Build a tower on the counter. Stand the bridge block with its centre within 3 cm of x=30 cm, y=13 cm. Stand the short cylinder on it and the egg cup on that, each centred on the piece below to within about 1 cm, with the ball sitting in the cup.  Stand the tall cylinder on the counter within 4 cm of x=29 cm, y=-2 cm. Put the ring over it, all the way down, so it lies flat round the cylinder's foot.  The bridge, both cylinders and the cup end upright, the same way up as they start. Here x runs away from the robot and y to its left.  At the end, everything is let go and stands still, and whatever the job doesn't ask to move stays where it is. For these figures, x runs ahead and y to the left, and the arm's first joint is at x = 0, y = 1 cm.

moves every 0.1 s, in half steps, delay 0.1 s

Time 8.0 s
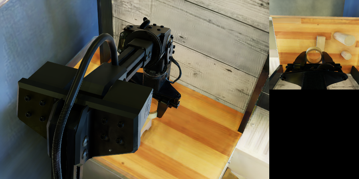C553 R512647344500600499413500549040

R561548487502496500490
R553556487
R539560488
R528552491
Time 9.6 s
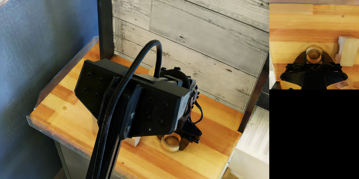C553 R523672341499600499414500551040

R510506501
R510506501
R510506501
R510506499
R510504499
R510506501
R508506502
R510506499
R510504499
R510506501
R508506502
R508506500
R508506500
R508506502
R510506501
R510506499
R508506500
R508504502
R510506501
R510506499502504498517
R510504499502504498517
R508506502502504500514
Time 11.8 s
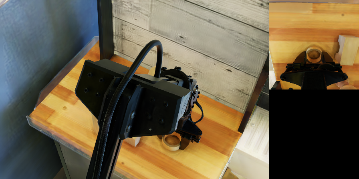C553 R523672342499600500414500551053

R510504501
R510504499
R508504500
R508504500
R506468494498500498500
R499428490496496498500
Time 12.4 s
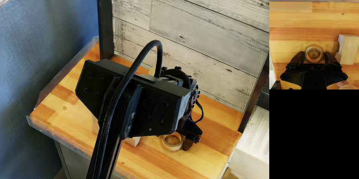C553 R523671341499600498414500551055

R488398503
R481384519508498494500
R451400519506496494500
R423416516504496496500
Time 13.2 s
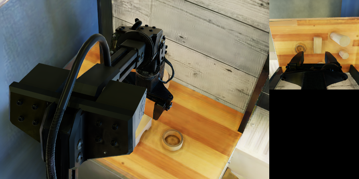C553 R504646344499600500416499554055

R435492517504494496500
R443494515502492498500
R455494512502494498500
R465496512
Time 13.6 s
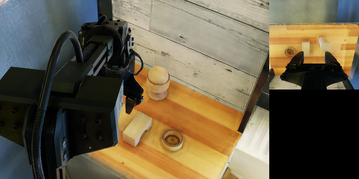C553 R494645346500600500415500553055

R480494509
R484500509
R486504507
R484506507
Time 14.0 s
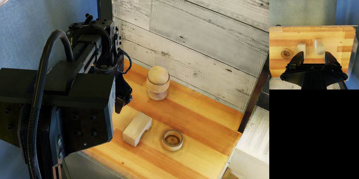C553 R490646346500600499415500553055

R486504509
R486506509
R486506509
R490502509
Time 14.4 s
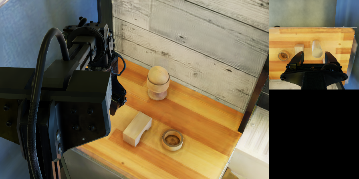C553 R488648347500600498415501553055

R494500506
R496496508
R498494506
R498494506
R500494506
R500494506
R500494506
R500494506
R500494506
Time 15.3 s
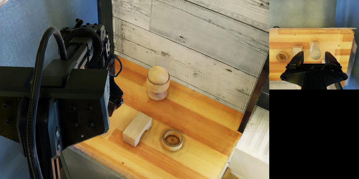C553 R488649347500600498415501552055

R498494506
R498498504
R500498504
R500498504
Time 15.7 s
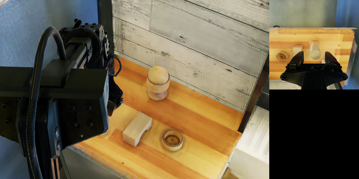C553 R487649347501600499415501552055

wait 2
R500496502
hold
R496512502500498502500
R494522504
R492524502498498502500
R492524498494498504500
R494520498
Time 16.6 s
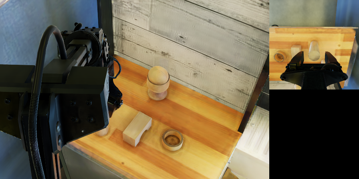C553 R487652348501600498414502552055

R496518498
R496516498
R496516494496498502500
R496516494
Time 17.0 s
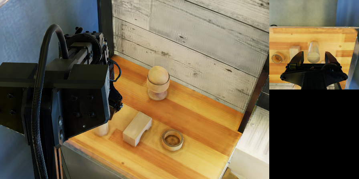C553 R487655348501600498414502552055

R496512496
R496506496
R496502498
R496502498
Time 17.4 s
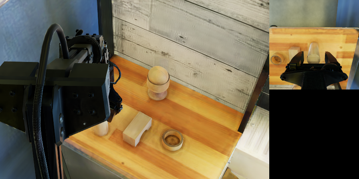C553 R487656348501600498414502551055

R496502498
hold
R496502498
R496502498
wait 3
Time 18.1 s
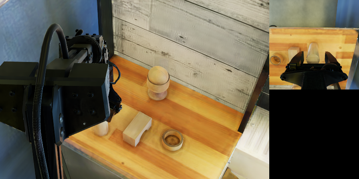C553 R486656348500600498414501551055

R500500500500500500460
R500500500498500500460
R500500500500500500460
R502502498500500500472
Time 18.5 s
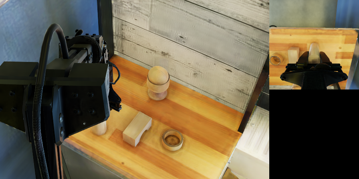C553 R486656348500600498414501551029

R502500498498500500472
R502498502500500500472
R510462501504502500490
R520424503508504500490
R541430488508504500490
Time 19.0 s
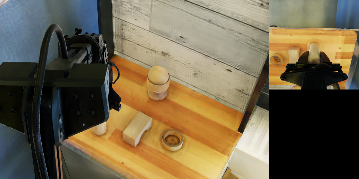C553 R486651347500600498413501550029

R559454473
R570470464500508500490
R576484460498508500490
R578490462500506498490
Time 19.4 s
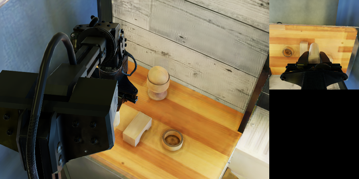C553 R496644344500600501412499548029

R582492462500508498490
R559494473500508500490
R559496473500510500490
R566496469
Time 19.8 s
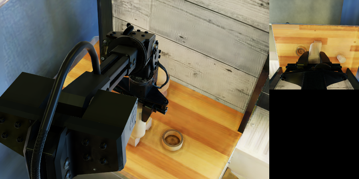C553 R507644338500600500413500549029

R576496462502506498490
R555496473502508498490
R555500475500510500490
R567506473
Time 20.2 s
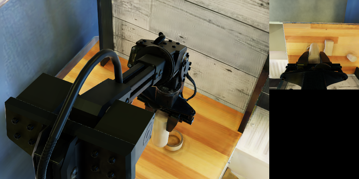C553 R517644334500600501413500549029

R577510470500506498490
R557508475500508498490
R537520476498508500490
R527528479
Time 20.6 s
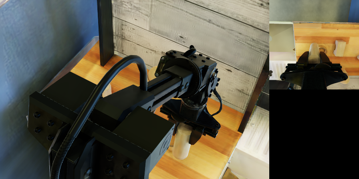C553 R526647329500600500414500551029

R523532479
R521526481498504502490
R517522481
R511516485
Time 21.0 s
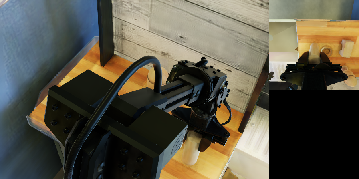C553 R530651328500600501414500551029

R505514490
R504514494
R504516494
R502516494
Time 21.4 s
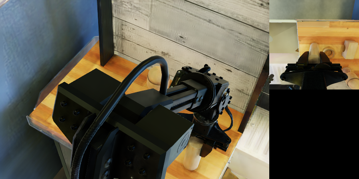C553 R530654327500600501414500551029

R502516494498500502490
R502510496
R502504496
R504504496
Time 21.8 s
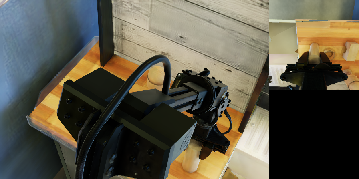C553 R530656327500600501414499551029

R504504496
R504504496
R504504496
R504504496
R502502496
R502504496
R502504496
R502504496
R502504496
R502504496
R502504496
R502502496498502500514
R502500496498502500514
R506462502500502498512
R510422507504502494500
R481410527506502494500
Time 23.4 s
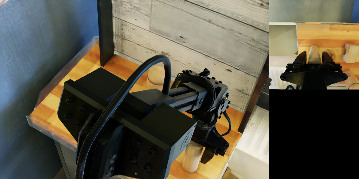C553 R529652326497600498414499550041

R454414546506502494500
R441454551
R433488556502494496500
R435504551
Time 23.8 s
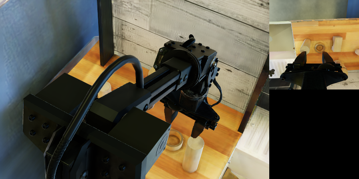C553 R521643334499600501417499555041

R436520547498496498500
R438530543
R440532541
R451540529498496498500
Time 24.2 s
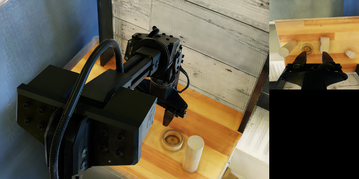C553 R511648341499600499417500556041

R465544516
R476542507
R482534503496500498500
R486522503
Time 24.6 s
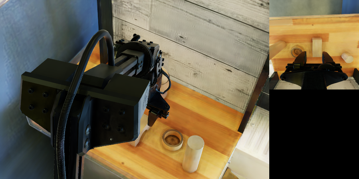C553 R507656344499600500417500556041

R490518503
R494516504
R496514502
R496512502
